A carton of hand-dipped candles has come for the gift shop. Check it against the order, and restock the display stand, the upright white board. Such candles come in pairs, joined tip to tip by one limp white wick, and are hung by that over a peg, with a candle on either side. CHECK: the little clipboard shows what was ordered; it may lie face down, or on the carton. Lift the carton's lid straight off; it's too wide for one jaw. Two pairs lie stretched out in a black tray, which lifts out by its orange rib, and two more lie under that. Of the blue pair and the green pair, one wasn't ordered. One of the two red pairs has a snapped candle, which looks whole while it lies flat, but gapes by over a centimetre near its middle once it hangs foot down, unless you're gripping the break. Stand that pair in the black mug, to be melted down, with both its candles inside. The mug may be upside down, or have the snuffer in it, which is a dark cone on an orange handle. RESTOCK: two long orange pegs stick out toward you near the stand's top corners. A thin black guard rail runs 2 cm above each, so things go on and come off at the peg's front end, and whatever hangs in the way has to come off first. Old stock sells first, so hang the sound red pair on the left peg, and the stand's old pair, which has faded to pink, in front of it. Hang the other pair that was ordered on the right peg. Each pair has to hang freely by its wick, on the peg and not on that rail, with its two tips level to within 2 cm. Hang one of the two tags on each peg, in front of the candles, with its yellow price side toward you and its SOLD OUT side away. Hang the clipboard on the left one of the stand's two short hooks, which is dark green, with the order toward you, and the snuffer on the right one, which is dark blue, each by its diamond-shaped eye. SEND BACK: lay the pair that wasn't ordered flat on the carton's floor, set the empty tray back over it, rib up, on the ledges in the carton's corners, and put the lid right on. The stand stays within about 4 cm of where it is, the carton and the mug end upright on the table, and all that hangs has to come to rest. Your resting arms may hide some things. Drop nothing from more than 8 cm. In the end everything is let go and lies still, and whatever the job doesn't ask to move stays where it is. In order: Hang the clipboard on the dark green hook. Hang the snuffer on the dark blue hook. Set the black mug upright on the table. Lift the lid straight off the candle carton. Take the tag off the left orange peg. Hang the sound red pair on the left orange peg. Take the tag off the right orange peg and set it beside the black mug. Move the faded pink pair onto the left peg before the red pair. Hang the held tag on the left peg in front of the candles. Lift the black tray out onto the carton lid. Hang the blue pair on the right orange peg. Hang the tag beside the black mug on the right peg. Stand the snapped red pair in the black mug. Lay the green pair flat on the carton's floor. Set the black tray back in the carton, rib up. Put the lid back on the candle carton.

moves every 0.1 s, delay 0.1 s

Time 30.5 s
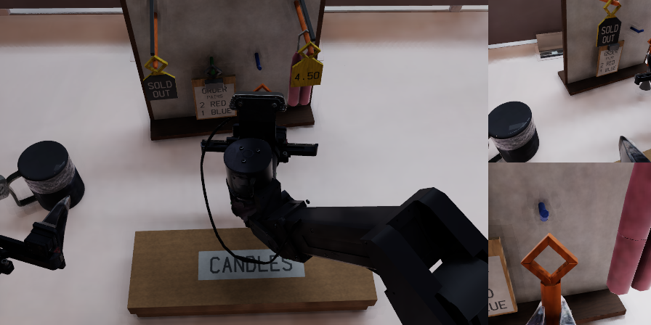C555 R505655383510514599600498490011 L435627330527527593596500472086

R499496500
R499497500
R499497500
R499498500
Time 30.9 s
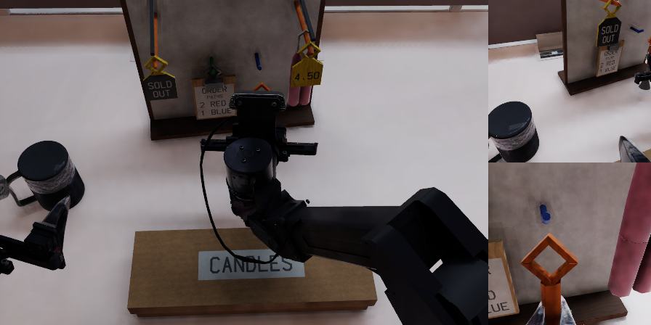C555 R505655383509514599600499491011 L435627330527527593596500472086

hold
hold
hold
R500500503
R501500506
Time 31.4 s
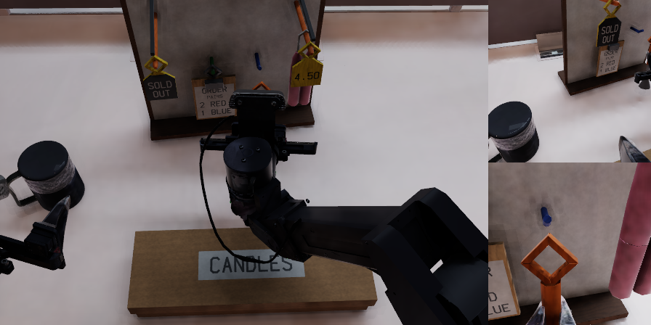C555 R505654383509513599600499491011 L435627330527527593596500472086

R501501511
R502504514
R501507514498500498490
R501509513497500498490
